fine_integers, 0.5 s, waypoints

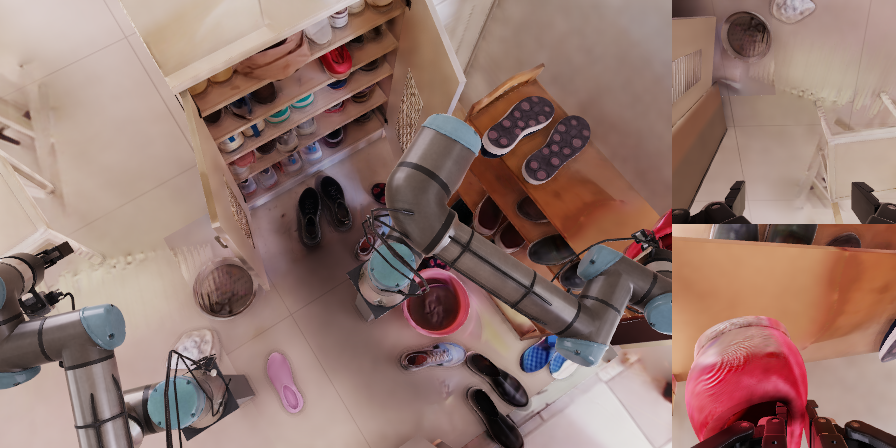R -282 -808 933, 30 -70 -65, 95 17 26, 17. L 379 356 986, 47 -1 -88, 2 100 0, 87. Camera -148 -45 1979, 25 -16 -95, -53 -85 0
-28181,-80793,93315,15888,16789,-4198,1710,37934,35632,98588,326,26542,-27,8689

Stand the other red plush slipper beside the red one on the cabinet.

-12516,-79551,99560,13186,18820,-3728,4,37934,35631,98588,327,26542,-27,8701
